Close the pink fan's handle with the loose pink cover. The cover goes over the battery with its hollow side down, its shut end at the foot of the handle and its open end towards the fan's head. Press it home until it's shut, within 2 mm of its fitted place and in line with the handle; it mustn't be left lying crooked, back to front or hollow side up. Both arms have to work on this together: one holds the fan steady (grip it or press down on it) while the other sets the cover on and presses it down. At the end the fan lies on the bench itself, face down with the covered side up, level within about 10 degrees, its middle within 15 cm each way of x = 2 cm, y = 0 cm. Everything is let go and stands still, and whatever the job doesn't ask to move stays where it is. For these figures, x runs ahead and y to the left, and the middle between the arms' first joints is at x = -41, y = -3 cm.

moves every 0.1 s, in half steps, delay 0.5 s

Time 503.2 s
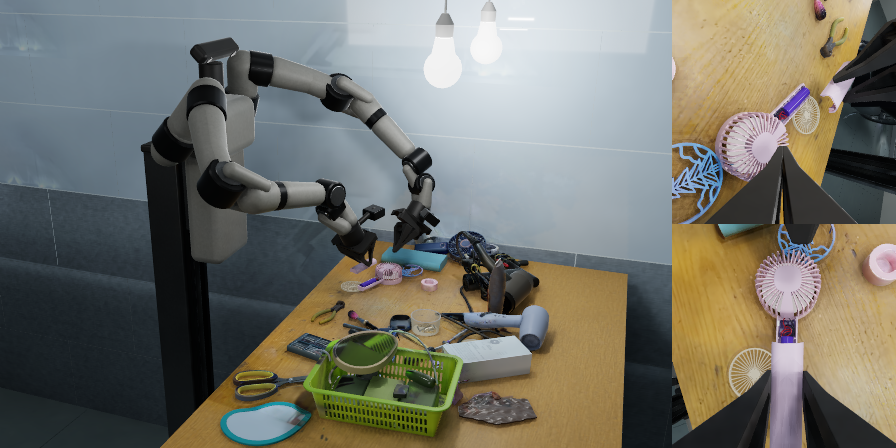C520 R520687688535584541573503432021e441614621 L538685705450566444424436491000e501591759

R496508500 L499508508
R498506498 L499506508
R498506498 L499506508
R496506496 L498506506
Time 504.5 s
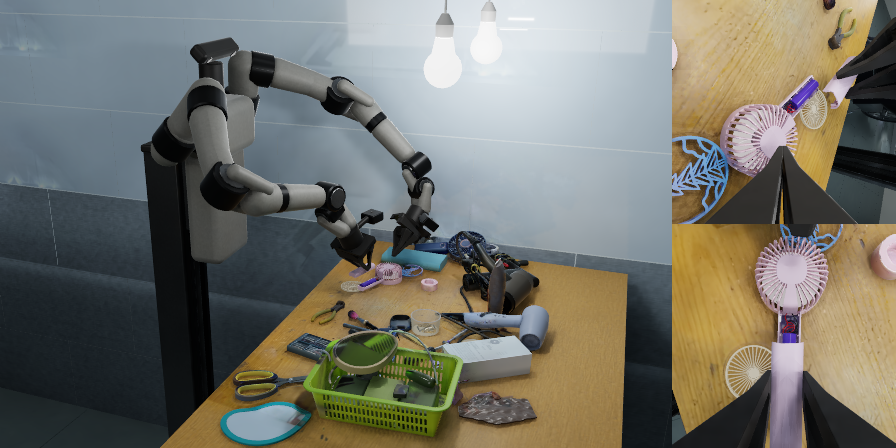C520 R519690689534586537574500433021e443615623 L538689707450567445424436491000e502594758

R521506517 L498522498
R517500513 L498516498
R517496509 L498512498
R518500507 L500508496
R517500509 L498510496
R514498507 L498506494
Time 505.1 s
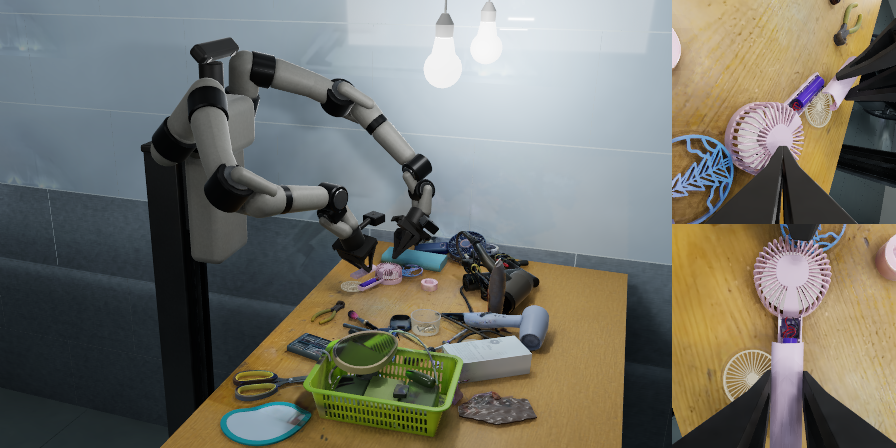C520 R520692690534587536574500432021e445617624 L538691707450568446424436491000e502595757

R512498503 L498504496
R510502501 L498506498
R508502503 L496506498
R508502503 L494510500
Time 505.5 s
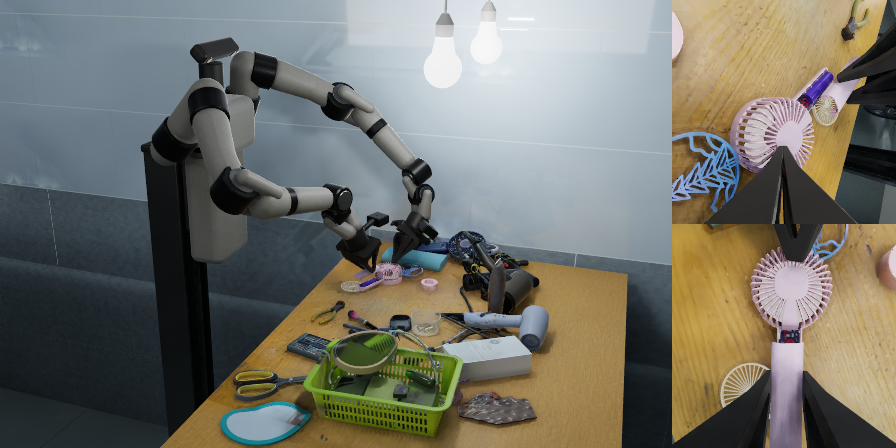C520 R522693692533587536573500432021e447619626 L538694708449568447424436490000e502597757

R506502502 L492512499
R506502502 L492512499
R504500502 L492512497
R504496502 L492512497
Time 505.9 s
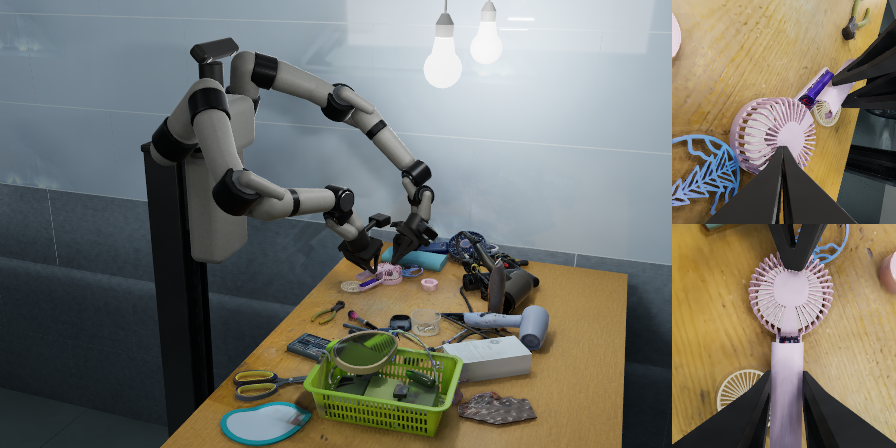C520 R523694693533587536573500432021e448620627 L538695707449568447424436491000e502598756

R506496502 L492512499
R504496504 L492512499
R504496504 L492512499
R504496504 L492510499
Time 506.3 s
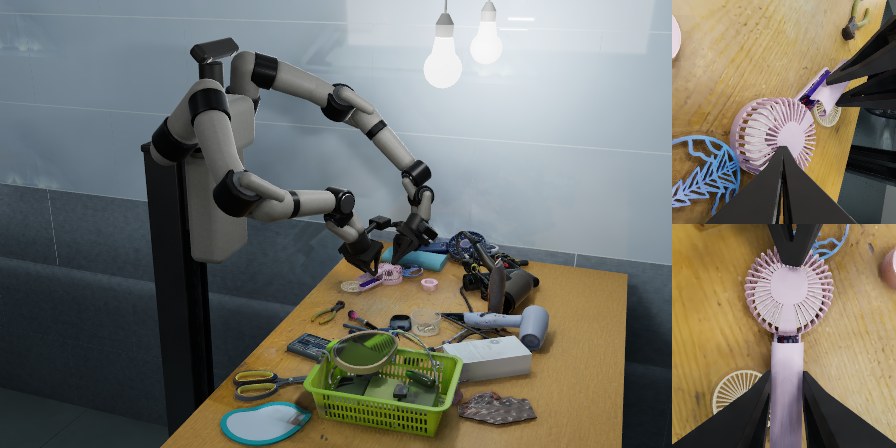C520 R523696693533587535573500432021e448621628 L538695707449567446424436492000e502598756

R504496502 L492510499
R504496500 L492512499
L492512499
L492510497
L492512499
R502502502500502500490 L492512499
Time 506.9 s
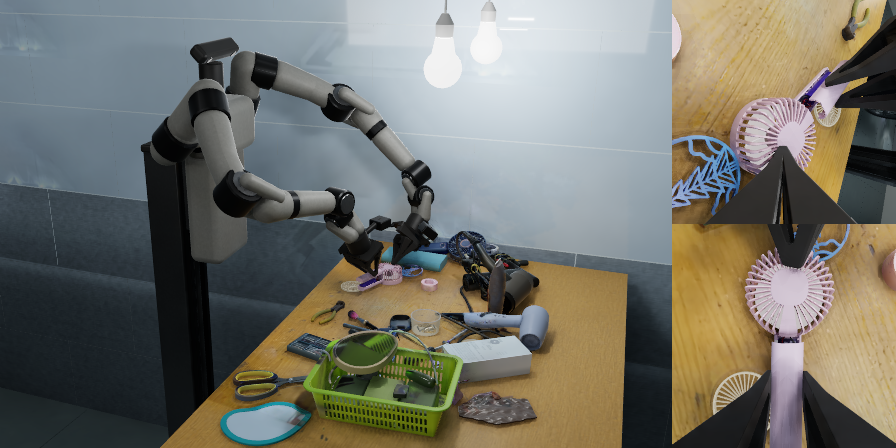C520 R524696693533587536573500432021e448621628 L538695707449567446424436492000e502598757

R504504504500504500490 L492510499
R502510504 L492512499
R500514500 L492512499
R498518496 L492510499
R498518498 L492512499
R496518500 L492512499
R496520498 L492512499
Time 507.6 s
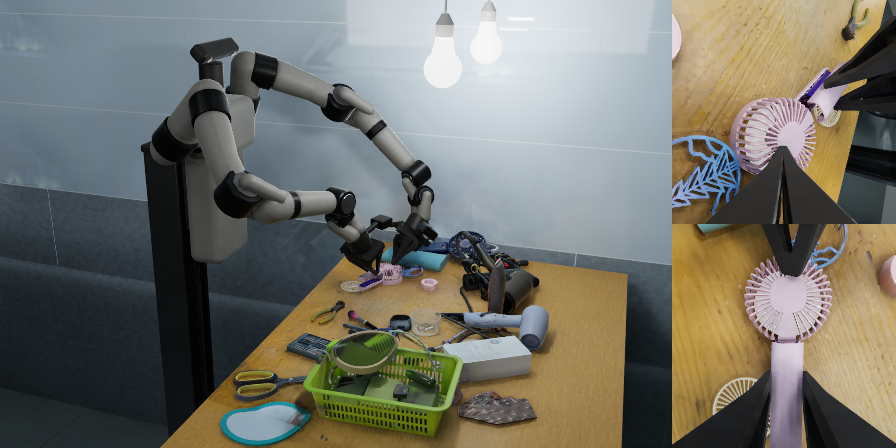C520 R525696694534587537573500431021e449622628 L538695707449567446424436492000e502598757

R496516498 L492512499
R494516498 L492512499
R492518497 L492512499
R492516495 L492510499
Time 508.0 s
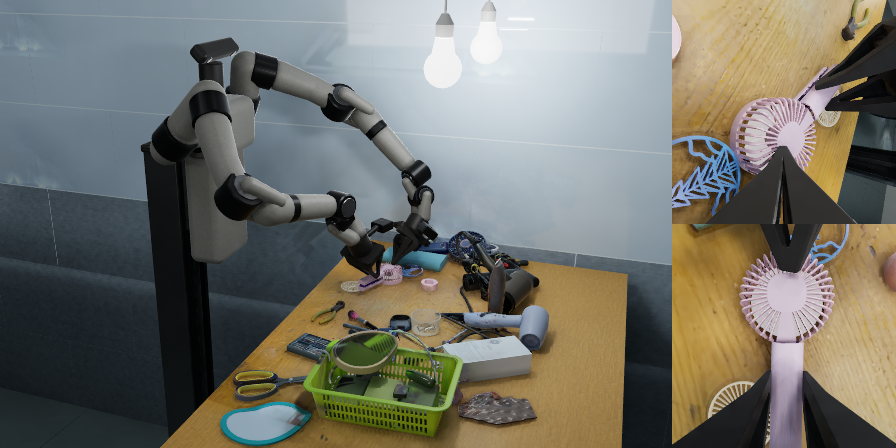C520 R525698694534586537572501431021e449623629 L538695707449567446424436492000e502598757

R490518495 L492510501
R488522495 L492510501
R488522495 L492512499
R486520495 L492512499
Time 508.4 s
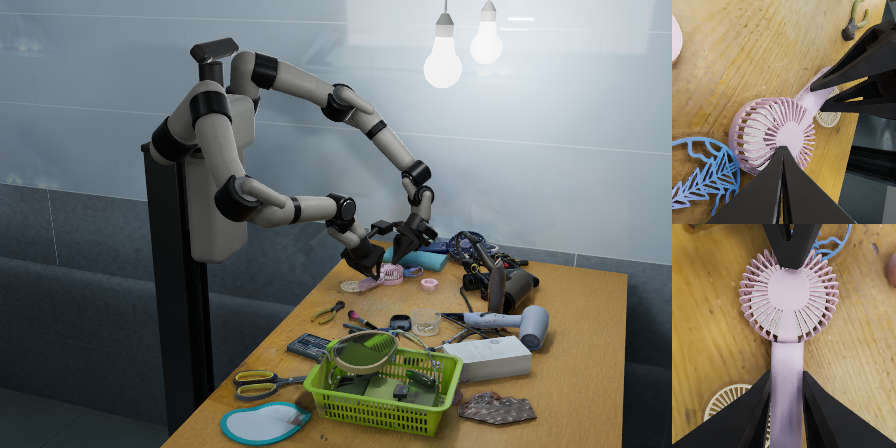C520 R525699694535586537572501431021e449624629 L538695707450567446423436492000e502598757

R486518497 L492512501
R486518497 L492512501
R486518497 L492512501
R486518497 L492512501
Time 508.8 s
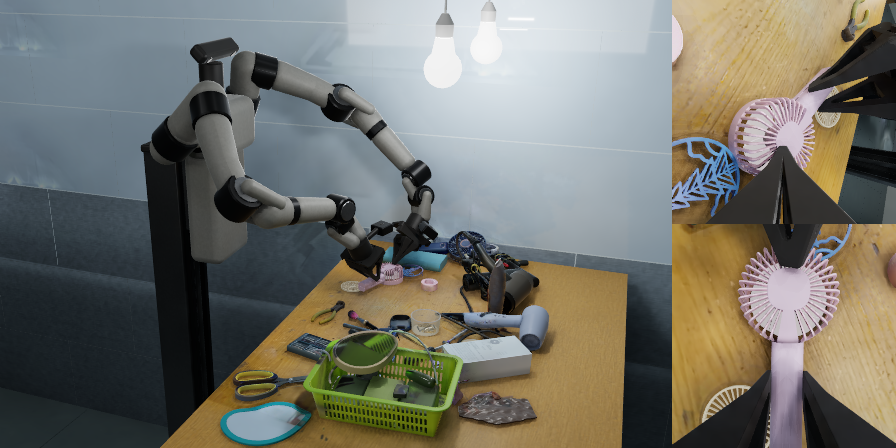C520 R525700694535586537572500431021e449624629 L538695707450567446424436492000e502598757

R486518497 L492512501
R486518497 L492512501
R486518497 L492512501
R488516497500500502517 L492512499
R490512497500500502517 L492512501
R490508497498500504512 L492510499
R496500498 L492510499
R496488498 L496502498
R496478500 L502492496
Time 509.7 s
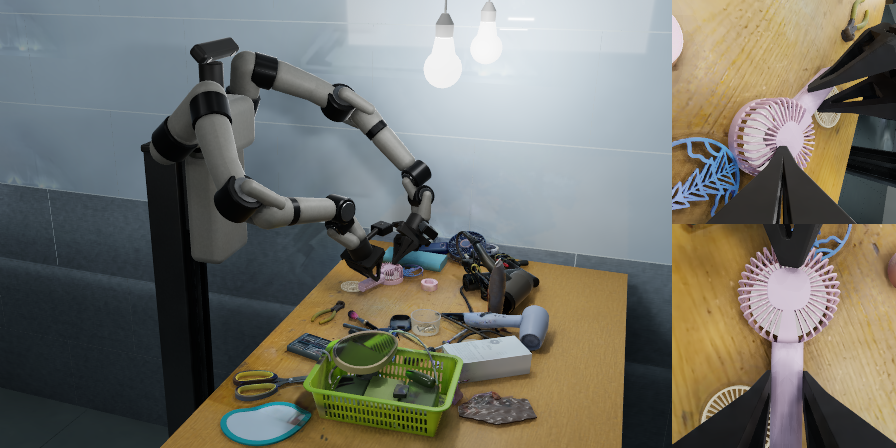C520 R525700694536586537572500431023e449624629 L538695707450567446424436492000e502598757

R494456494 L502466496
R489440485 L502442496
R480432471 L504420496
R472432460 L512410499
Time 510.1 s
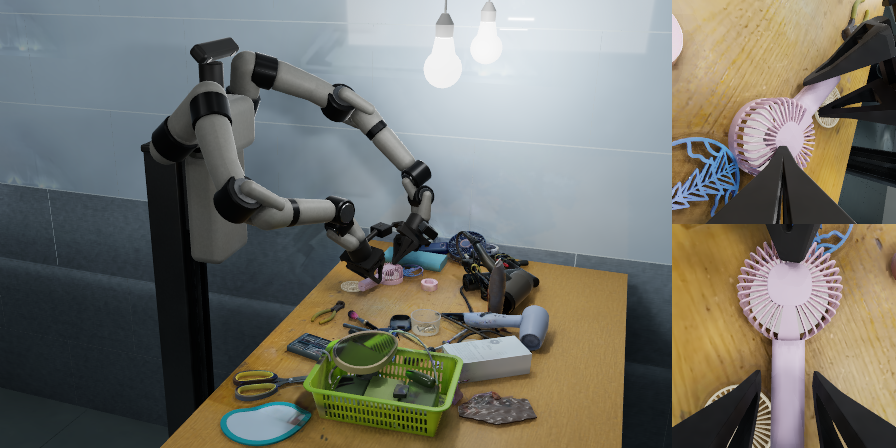C520 R525701694535586537572500431036e448625629 L538695707450567446424436492000e502598757

R472444460 L508426499
R478456465 L504444496
R485478479 L500468498
R493494490 L500484498
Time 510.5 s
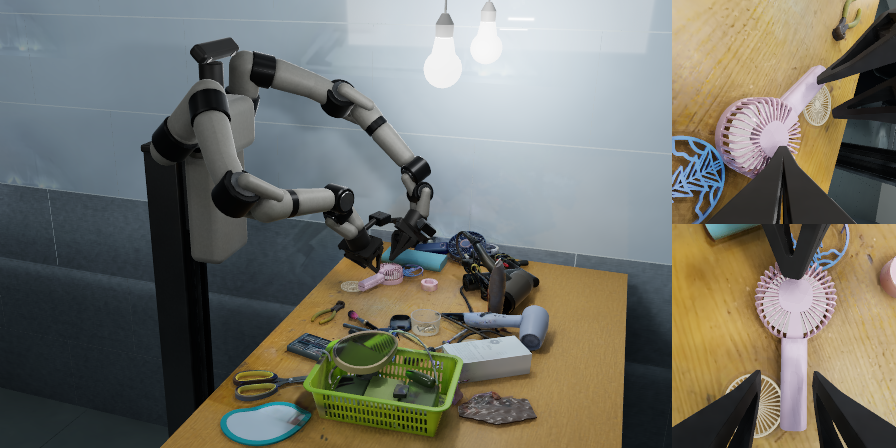C520 R523691694534586538573502431036e447620626 L536690707448567447424435491000e502594758

R496500496 L500490498
R496500498 L500490496
R496500498 L500490496
R496500498 L500490496
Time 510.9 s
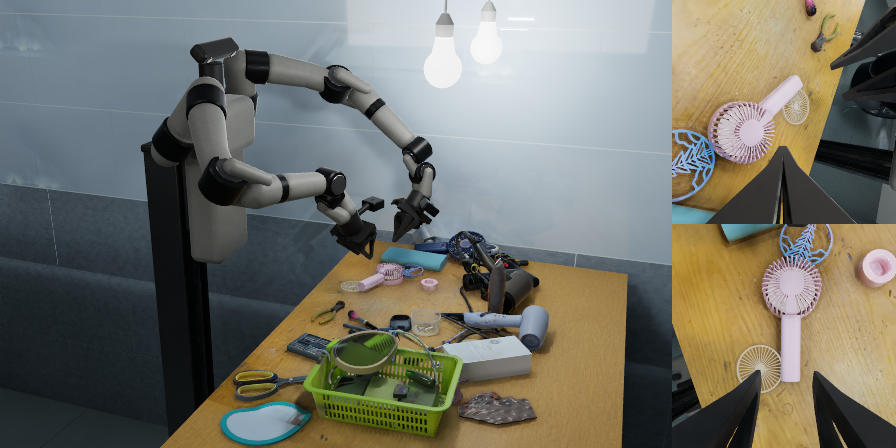C520 R518681688534586537572501431036e442612621 L538679707449568447424436491000e500586760

L500492498
L500496498
hold
hold
hold
